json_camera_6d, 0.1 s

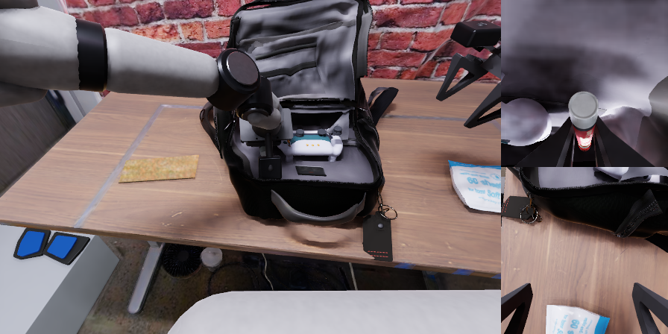R 360 -104 430, -40 65 65, 0 -71 71, 84. L 26 -60 569, -4 25 97, -100 6 -6, 16. Base. Camera 441, 0 -70 -71
{"right": {"position": [0.360, -0.104, 0.430], "rotation": [-0.916, -0.286, -0.282, 0.004, -0.707, 0.707], "gripper": 0.084}, "left": {"position": [0.026, -0.060, 0.569], "rotation": [0.068, 0.966, -0.248, -0.997, 0.055, -0.057], "gripper": 0.016}, "base": [0.000, 0.000, 0.000]}

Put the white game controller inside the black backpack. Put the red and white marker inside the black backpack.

{"right": {"position": [0.360, -0.104, 0.430], "rotation": [-0.916, -0.286, -0.281, 0.004, -0.708, 0.706], "gripper": 0.084}, "left": {"position": [0.030, -0.061, 0.574], "rotation": [0.071, 0.968, -0.239, -0.997, 0.060, -0.051], "gripper": 0.001}, "base": [0.000, 0.000, -0.001]}
